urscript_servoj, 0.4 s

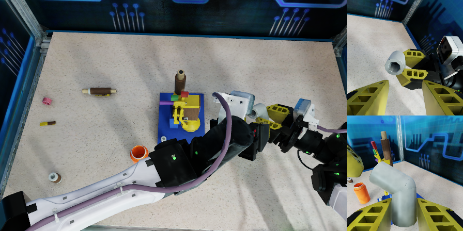R joints -3 71 28 37 -60 -2, 321 -180 229, 55 83 -5, 83 -55 -5, 28. L joints -62 97 84 -13 -14 -41, 276 -134 279, 62 -66 -44, -44 -74 50, 41. Camera 34 34 826, 43 1 -90, 4 -100 1
servoj([-0.0560, 1.2369, 0.4879, 0.6502, -1.0414, -0.0425]) # right
rq_move(179) # right
servoj([-1.0812, 1.6852, 1.4609, -0.2266, -0.2397, -0.7146]) # left
rq_move(143) # left

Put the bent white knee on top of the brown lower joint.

servoj([-0.0526, 1.1644, 0.4304, 0.7382, -1.0886, -0.0085]) # right
rq_move(255) # right
rq_move(142) # left
